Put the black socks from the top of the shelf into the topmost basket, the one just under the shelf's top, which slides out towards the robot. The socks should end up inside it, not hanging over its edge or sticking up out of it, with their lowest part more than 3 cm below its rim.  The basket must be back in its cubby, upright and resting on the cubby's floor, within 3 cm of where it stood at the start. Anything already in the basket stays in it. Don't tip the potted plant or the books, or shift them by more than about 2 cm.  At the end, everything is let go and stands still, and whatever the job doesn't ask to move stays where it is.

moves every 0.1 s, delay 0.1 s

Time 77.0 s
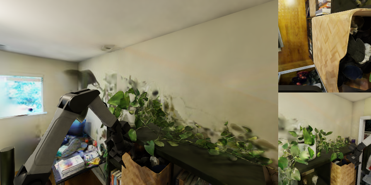C504 R491618405530591528563459566074

hold
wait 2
R495513496505500496500
R491527492510500491500
R485533485507500493500
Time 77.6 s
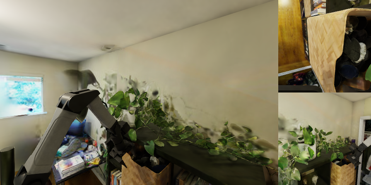C504 R493619407535587535560450562074

R484539484505500493500
R490538492509500490500
R494541495510500489500
R490549491506500492500
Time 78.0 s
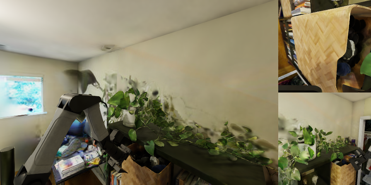C504 R494623406548573549552432551074

R492545495505499492500
R496537502506499490500
R499531507507499489500
R500531508507499489500
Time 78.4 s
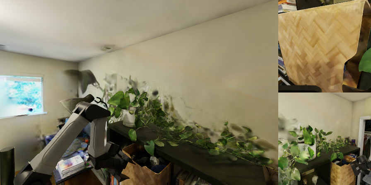C504 R497632408561552560538414536074

R501528509505499492500
R502523511504498493500
R502515511502498496500
R501514510
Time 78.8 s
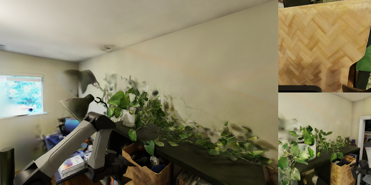C504 R500635410566538565527407526074

R500513509497498501500
R501513509497499502500
R502513510497499502500
R503509513
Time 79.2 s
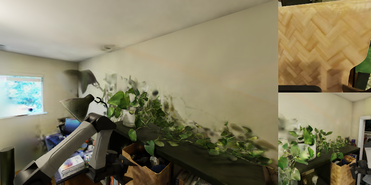C504 R501636411567537564526407527074

R504507516
R505506518500497502500
R506505520501497502500
R507504522502496502500
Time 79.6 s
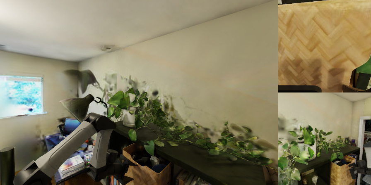C504 R502636412568539562526408529074

R508503523502496502500
R508503524502495502500
R508503525503495502500
R508502525503495501500
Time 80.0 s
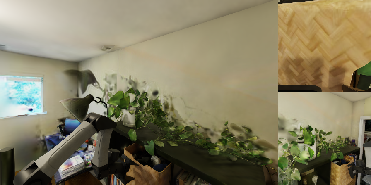C504 R504637414569540561526408530074

R508502525503495501500
R509502526503495501500
R509502526504495501500
R509502526504494501500
